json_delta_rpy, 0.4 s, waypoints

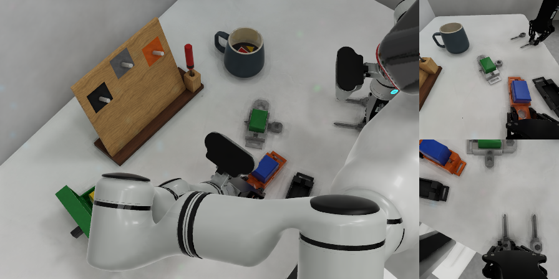R 143 -238 14, 0 0 -100, 53 -85 0, 20. L 237 37 17, 2 -58 -82, -100 -4 0, 32. Camera -31 463 1079, 33 -37 -87, -75 -66 0

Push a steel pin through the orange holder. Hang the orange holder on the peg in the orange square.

{"right": {"position": {"x": -0.2, "y": 6.5, "z": 29.8}, "rotation": {"roll": 0.3, "pitch": 0.1, "yaw": -0.5}, "grip": 0.14}, "left": {"position": {"x": 6.8, "y": -6.3, "z": 34.8}, "rotation": {"roll": 0.0, "pitch": -0.1, "yaw": 0.0}, "grip": 0.33}}
